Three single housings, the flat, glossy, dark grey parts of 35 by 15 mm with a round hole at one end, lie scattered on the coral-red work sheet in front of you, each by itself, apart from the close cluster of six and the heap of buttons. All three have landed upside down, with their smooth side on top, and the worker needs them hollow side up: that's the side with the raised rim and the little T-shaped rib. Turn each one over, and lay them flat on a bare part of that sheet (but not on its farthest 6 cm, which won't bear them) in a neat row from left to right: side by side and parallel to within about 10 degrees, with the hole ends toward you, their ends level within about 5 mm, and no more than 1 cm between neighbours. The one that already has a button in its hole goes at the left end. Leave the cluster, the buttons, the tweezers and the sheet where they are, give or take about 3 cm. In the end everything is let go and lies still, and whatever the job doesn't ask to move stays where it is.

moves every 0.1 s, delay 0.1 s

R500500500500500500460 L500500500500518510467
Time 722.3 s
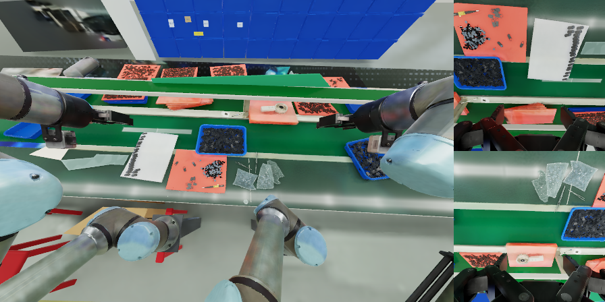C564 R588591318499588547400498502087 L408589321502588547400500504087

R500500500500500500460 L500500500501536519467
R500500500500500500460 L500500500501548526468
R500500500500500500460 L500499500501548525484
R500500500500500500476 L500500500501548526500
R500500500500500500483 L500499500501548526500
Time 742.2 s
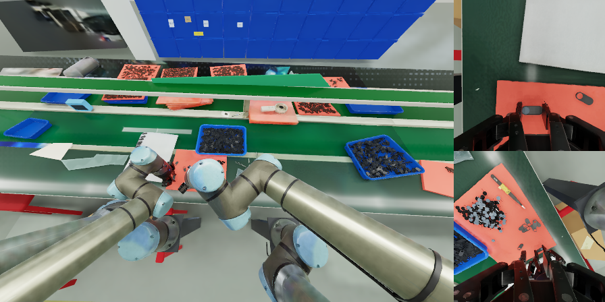C564 R458644285460590519440490421030 L421688297500600499503501600033

R503500498 L500502500
R503500498 L500503500
R503500498 L500503500
R502500498 L500503500
R502500498 L500502500
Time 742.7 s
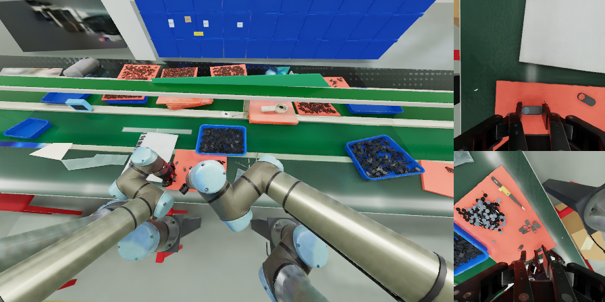C564 R459644284460590519440490421030 L421689297500600499503501600033

R502500498 L500503500
R503499498 L500503500
R503499498 L500503500
R502500499
hold
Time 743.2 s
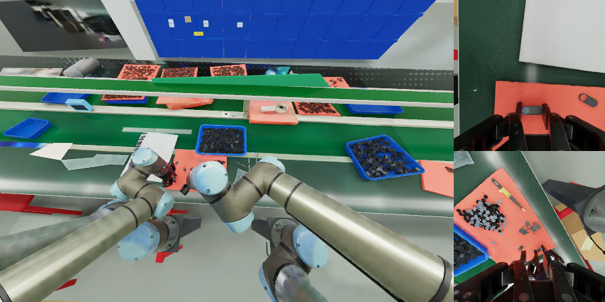C564 R460644283460590519440490421030 L422690297500600499503501600033

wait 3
L501501500
L501502500
L501502500
L500502500
hold
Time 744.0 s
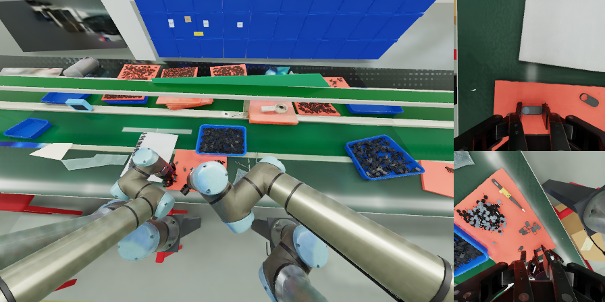C564 R460644283460590519440490421030 L422691297500600499503501600033

L500502500
hold
L500502500
L500502500
L500502500
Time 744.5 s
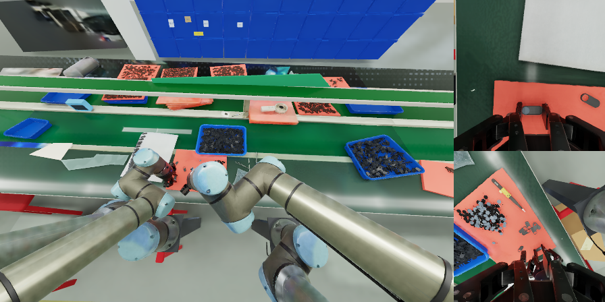C564 R460644283460590519440490421030 L422692297500600499503501600033

hold
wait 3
L500501500
hold
hold
hold
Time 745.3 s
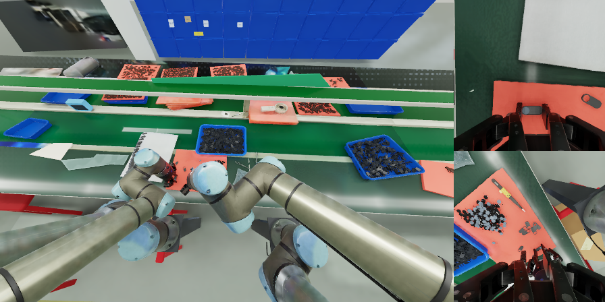C564 R460644283460590519440490421030 L422692297500600499503501600033

hold
hold
L500501500
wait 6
L500499500
L500499500501500500514
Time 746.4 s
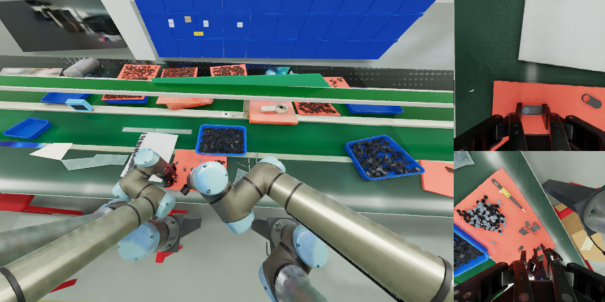C564 R460644283460590519440490421030 L422693297500600499503501600033

L499499500501500500514
L500499500500500500514
L500499500500500500508
L500491501
L499484502500499499500
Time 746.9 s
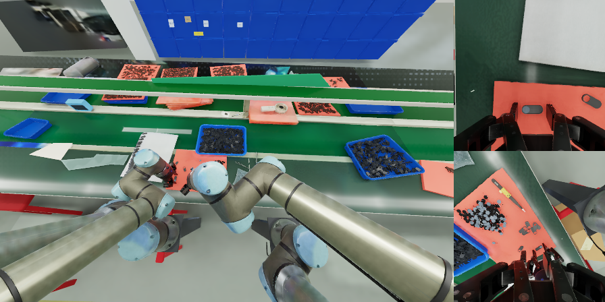C564 R460644283460590519440490421030 L422692296500600500503500600047

L499480503497500494500
L499482503494500488500
L499483503492500483508
L499484503491500481508
L499484504490500481507
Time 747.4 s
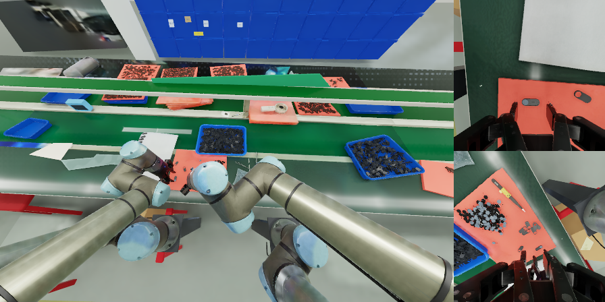C564 R460644283460590519440490421030 L421684298518598491503508600055

L498485504490500481500
L498483505490500481500
L498483505491500480500
L498481506491500480500
L497481505491499480500
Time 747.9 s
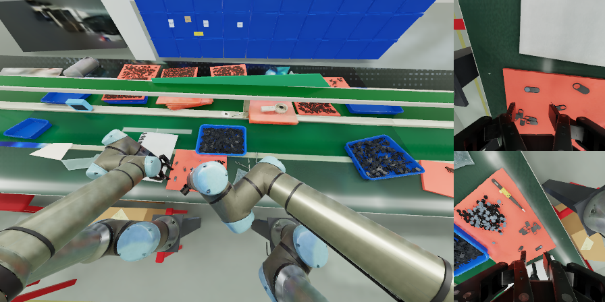C564 R460644283460590519440490421030 L421676300547585476508522597055

L496480506490499480500
L496480507490500480500
L495479508491500480500
L495478508491500480500
L494476509491499480500
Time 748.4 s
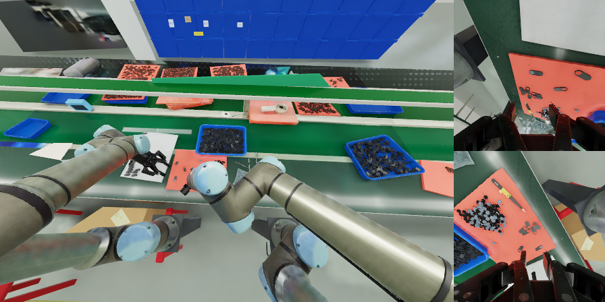C564 R460644283460590519440490421030 L419667302571561465517533593055

L495476509490500480500
L494475510491500480500
L494475510491500480500
L492474511491500481500
L492474511490500481500
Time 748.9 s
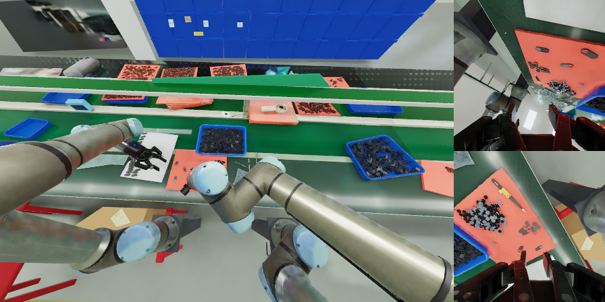C564 R460644283460590519440490421030 L416656306585530458529540587055

L491471512490500480500
L491469513491499480500
L490467515493499485500
L489468516495499490500
L493479510498500496500
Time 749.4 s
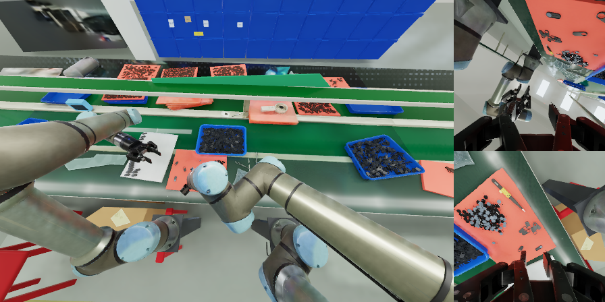C564 R460644283460590519440490421030 L412642313590502456539543581055

L496491504
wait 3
R498502503499501499500
R492507510496505497500
R482517521493509494500
R472528530490514492500
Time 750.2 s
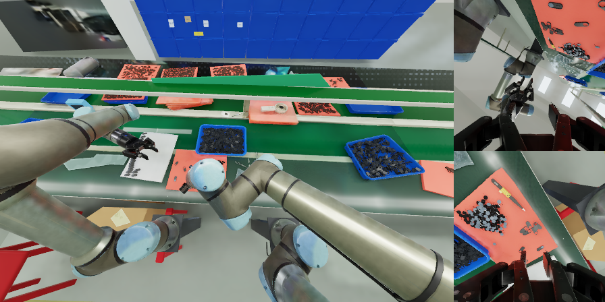C564 R457646287464592517435489424030 L411639314590500456540542581055

R466540537488517490500
R462551540487519488500
R462561539487519486500
R464567535489519486500
R469569529491519486500
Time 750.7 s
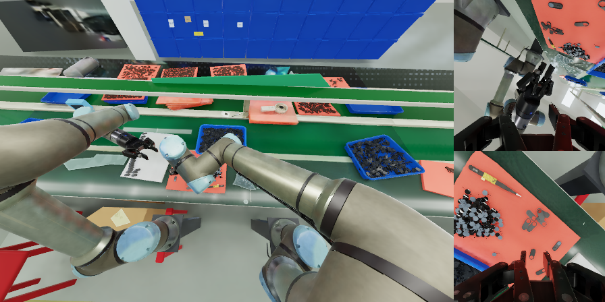C564 R441670305486599506415491449030 L411639314590500456540542581055

R475565523493516488500
R481554516495512490500
R489535509497507494500
R495516502499503497500
R499505500
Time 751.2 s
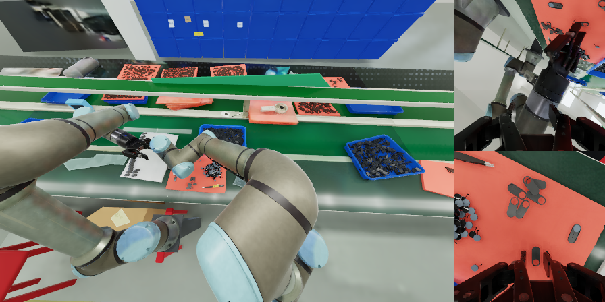C564 R433690312500600500406500465030 L411639314590500456540542581055

R499501499
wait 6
R499501499500500500492
R499502499500499500492
R499502499500499500493
hold
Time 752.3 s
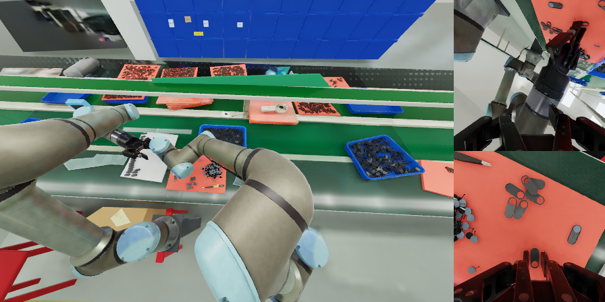C564 R433691311500600500407500464021 L411639314590500456540542581055

R499502500
R499502501
R500503500
hold
R500502500
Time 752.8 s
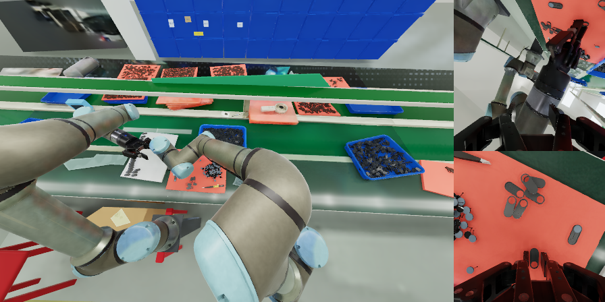C564 R433692312500600500407500464022 L411639314590500456540542581055

R500502500
hold
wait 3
R500500500
R500500500500499500490
R500500500500499500490
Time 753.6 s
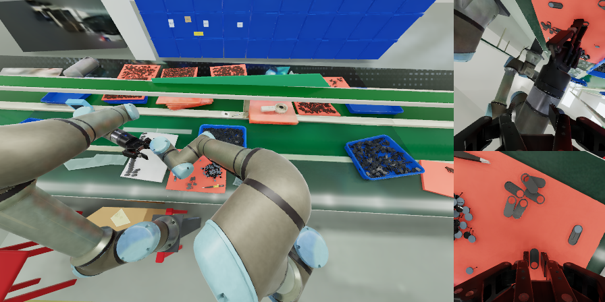C564 R433692311500600500407500464022 L411639314590500456540542581055

R500500500500500500491
R501498499
hold
R501498500
hold
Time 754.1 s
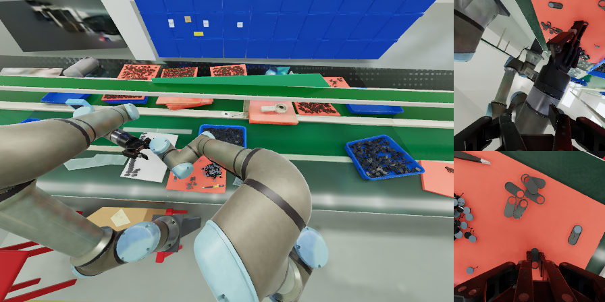C564 R433691311500600500407500464013 L411639314590500456540542581055

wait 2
R501489499
R501479499
R502472498502495504500
R502472498504490508500
R503477497507485511500
R502481498508484512500
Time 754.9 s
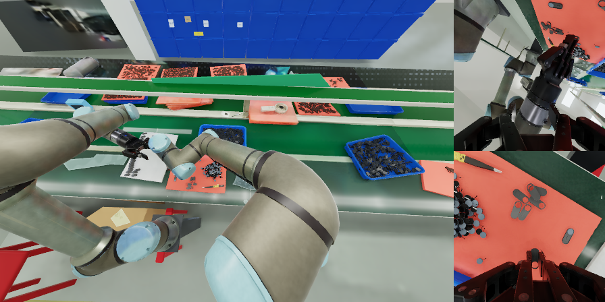C564 R434681310492600504411495454013 L411639314590500456540542581055

R502484498509483512500
R502484498509483512500
R502484498510483511500
R502485498511483511500
R502484497512484510500
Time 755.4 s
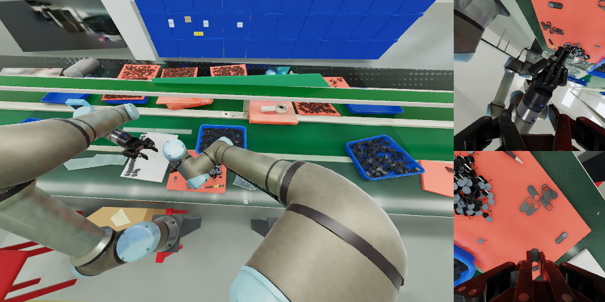C564 R435674309472595514429489431013 L411639314590500456540542581055

R503485497512484510500
R503484497513484510500
R503485497513484510500
R503484496514485509500
R503485497514486509500
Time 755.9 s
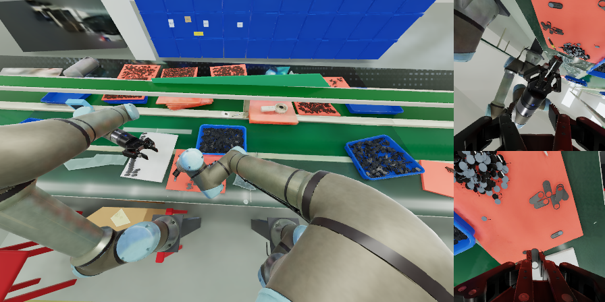C564 R436667307453585523450496413013 L411639314590500456540542581055

R503485497515486508500
R503485497516487508500
R503484496517487508500
R503485496517488508500
R503485497517488508500
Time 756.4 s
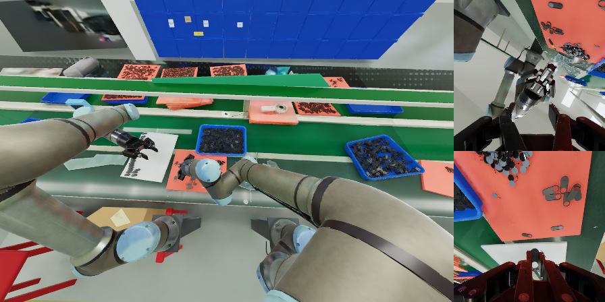C564 R438660306437571532469514406013 L411639314590500456540542581055

R503487497518488507500
R503488497518489507500
R502488497518490507500
R502488497519491507500
R502488497520491506500
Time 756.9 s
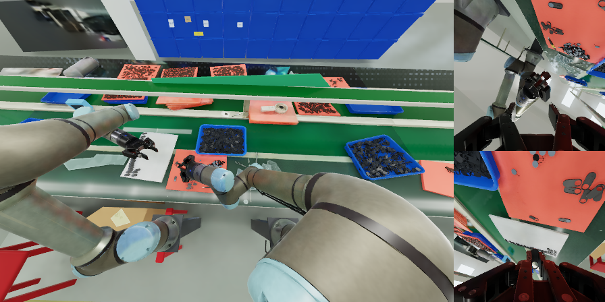C564 R439653304423552538482539410013 L411639314590500456540542581055

R501489497520492506500
R501488498520492506500
R501489498520493506500
R501489498520494505500
R500490499520495505500
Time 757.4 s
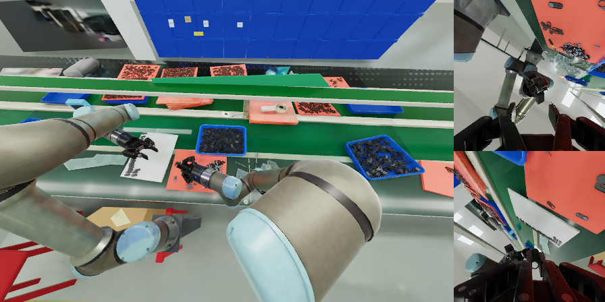C564 R439647303415531542487565425013 L411639314590500456540542581055

R500490499521496505500
R499490500522496506500
R499490499522497506500
R498490501519498505500
R498491501517499504500
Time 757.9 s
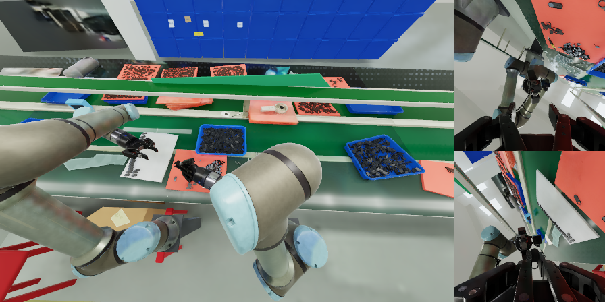C564 R439642302411509544484585450013 L411639314590500456540542581055

R496491502513499503500
R495491501510500502500
R496494501504500501500
R498498500
hold
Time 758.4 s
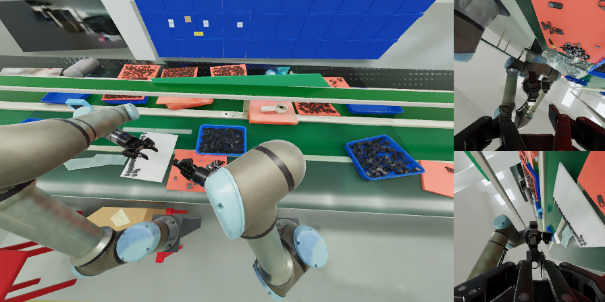C564 R438638303410501544482591462013 L411639314590500456540542581055

hold
hold
L519500496
L560499483
L592499467
L582500465
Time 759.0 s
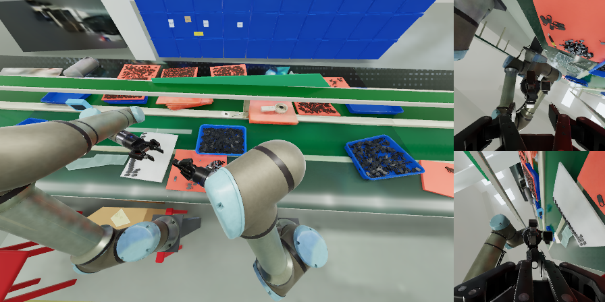C564 R438638303410501544482591462013 L429639308590500456540542581055

L542501479
L511501494
hold
hold
hold
L500500499500500500460
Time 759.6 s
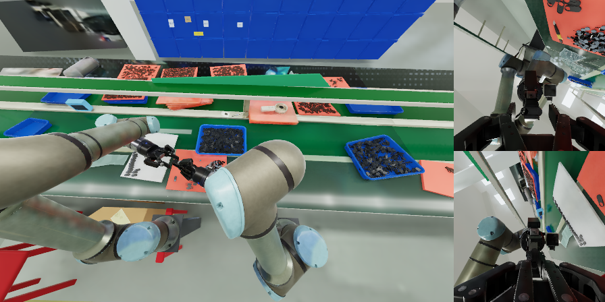C564 R438639303410501544482591462013 L439639303590500456540542581055

L500500498500500500460
L500500499500500500460
L500499499500500500463
L500499500500500500467
L500499500500500500467
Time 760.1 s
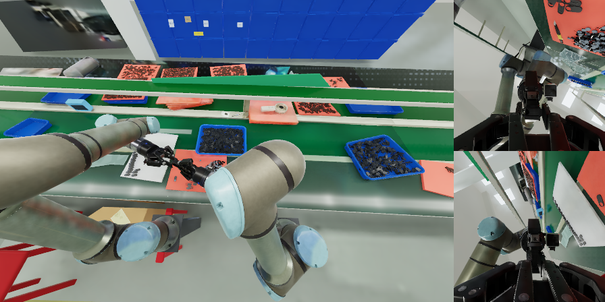C564 R438638303410501544482591462013 L439639302590500456540542581034

L500500500500500500467
hold
R500500500500500500517
R500500500500500500517
R500500500500500500516
hold
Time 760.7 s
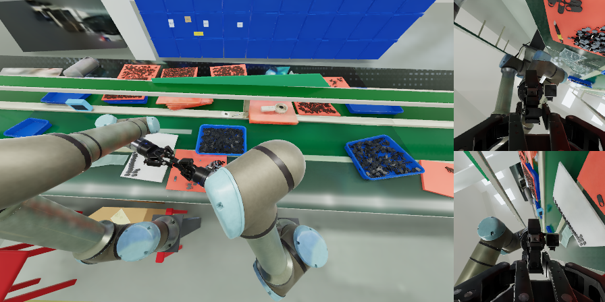C564 R438638303410500544482591462030 L439639302590500456540542581034

R503500499 L499505500
R505500497 L498511500
R507500496 L496516499501500503490
R507499495500500498500 L496517498502500506490
R508499496499500494500 L496516497505500511490
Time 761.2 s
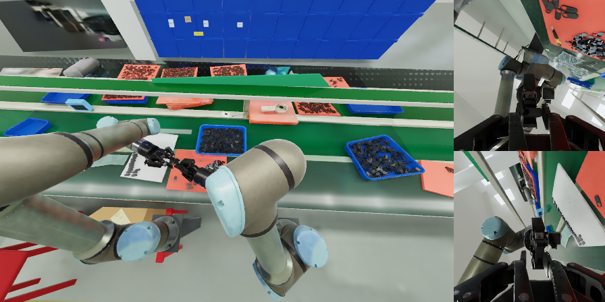C564 R440639302410501544482591461030 L438644302590504456539542582034

R508499495499500491500 L496516498507500514490
R508500495498500487500 L495516498508500517490
R507500495497499485500 L495517498508500518490
R508500495497499484500 L496517497509500518490
R507500495497499485500 L496516497509500519490
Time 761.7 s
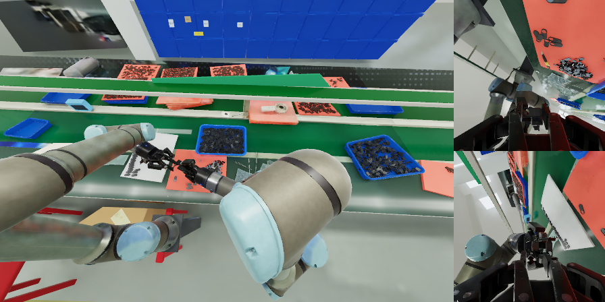C564 R443640300412521543501590457030 L436651301585532458528540587034

R508500494497499484500 L496516497509500519490
R507500494497499484500 L495516497509500519490
R507500493497498484500 L495517497509500518490
R507501493497498484500 L495517497509500519490
R507499494497498484500 L496516498508500519490
